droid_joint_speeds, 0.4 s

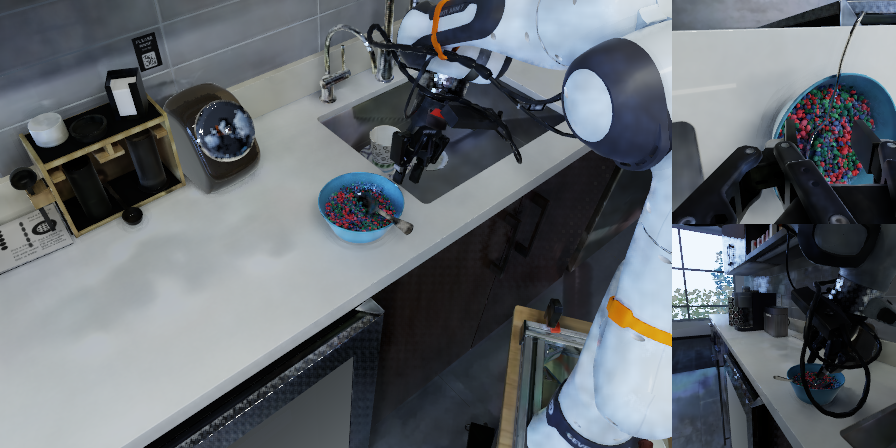R joints -8 6 -46 -122 28 111 -31, 371 -339 297, 17 39 -91, 56 72 41, 45. Camera 257 466 1022, 21 -65 -73, -95 -31 0

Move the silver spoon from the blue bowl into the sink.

[0.06, -0.15, 0.01, -0.12, -0.13, -0.03, 0.14, 0.50]
